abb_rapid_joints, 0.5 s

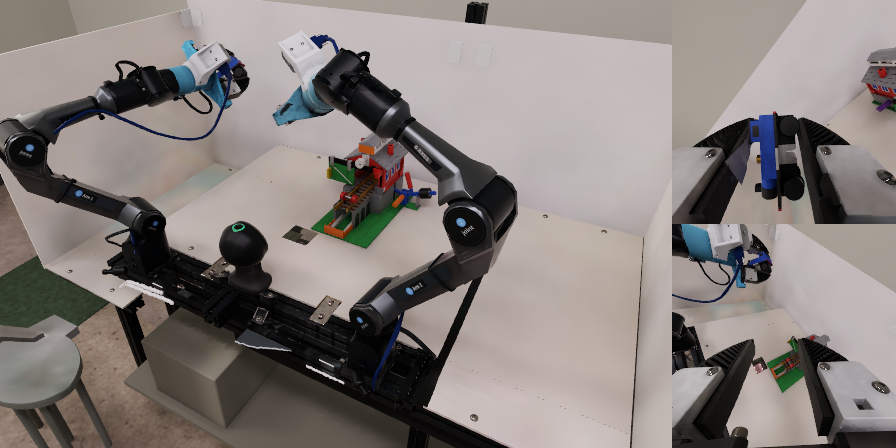R joints 81 54 -73 -37 62 16, 167 -49 526, 62 64 -45, 79 -52 34, 57. L joints -18 47 -46 51 16 -3, 322 251 504, 99 -6 -10, -12 -67 -73, 53. Camera -543 -509 840, 71 40 -57, 49 -87 0
T_ROB_R: MoveAbsJ [81.1,53.6,-73.0,-37.0,62.3,15.7], vmax, fine, tool0;
T_ROB_R: g_MoveTo 56.8;
T_ROB_L: MoveAbsJ [-17.8,46.6,-45.5,51.4,15.8,-3.4], vmax, fine, tool0;
T_ROB_L: g_MoveTo 52.9;

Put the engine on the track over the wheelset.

T_ROB_R: g_MoveTo 56.4;
T_ROB_L: MoveAbsJ [-24.2,44.2,-43.6,53.8,3.1,11.5], vmax, fine, tool0;
T_ROB_L: g_MoveTo 12.9;
